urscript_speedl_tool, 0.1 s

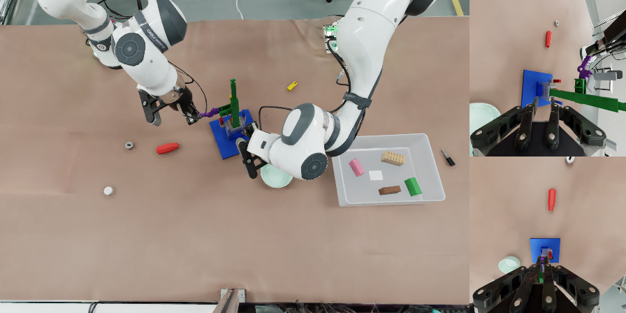R -152 791 439, 23 97 8, -36 1 93, 8. L 11 858 390, -42 72 55, -32 -68 66, 29. Camera 1022, -3 94 35, 100 4 0

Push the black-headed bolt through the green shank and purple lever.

speedl(in_tool([-0.030, 0.001, 0.007, 0.00, 0.00, 0.00]), a=5) # right
rq_move(255) # right
speedl(in_tool([0.000, 0.000, 0.000, 0.00, 0.00, 0.00]), a=5) # left
rq_move(168) # left
